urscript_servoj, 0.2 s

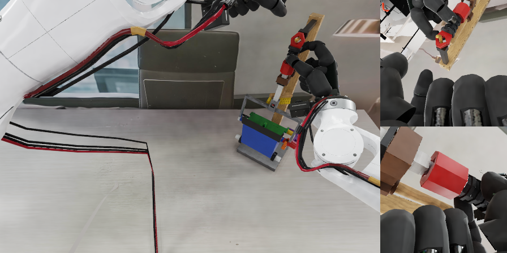R joints -55 -29 35 -101 32 -7 -52, 581 -266 421, 58 73 35, -79 62 1, 20, tips -15 -133 191, -7 -159 190, -19 -117 104, -8 -115 99, 5 -116 88. L joints 3 -75 -23 -80 -15 30 -24, 528 -187 540, -24 -87 -44, 97 -19 -14, 21, tips -16 141 198, -11 164 191, -13 122 113, 1 121 103, 13 122 90. Camera 90 -16 695, 69 -1 -73, -2 -100 0
servoj([-0.9648, -0.5095, 0.6153, -1.7585, 0.5597, -0.1157, -0.9098]) # right
rq_move(202) # right
set_thumb([-0.015, -0.133, 0.191]) # right
set_index([-0.007, -0.159, 0.190]) # right
set_middle([-0.019, -0.117, 0.104]) # right
set_ring([-0.008, -0.115, 0.099]) # right
set_little([0.005, -0.116, 0.088]) # right
servoj([0.0507, -1.3129, -0.4093, -1.3910, -0.2675, 0.5158, -0.4200]) # left
rq_move(196) # left
set_thumb([-0.016, 0.141, 0.198]) # left
set_index([-0.011, 0.164, 0.191]) # left
set_middle([-0.013, 0.122, 0.113]) # left
set_ring([0.001, 0.121, 0.103]) # left
set_little([0.013, 0.122, 0.090]) # left

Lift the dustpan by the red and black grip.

servoj([-0.9680, -0.5120, 0.6107, -1.7527, 0.5552, -0.1186, -0.9111]) # right
rq_move(255) # right
set_ring([-0.009, -0.115, 0.098]) # right
rq_move(189) # left
set_index([-0.011, 0.164, 0.190]) # left
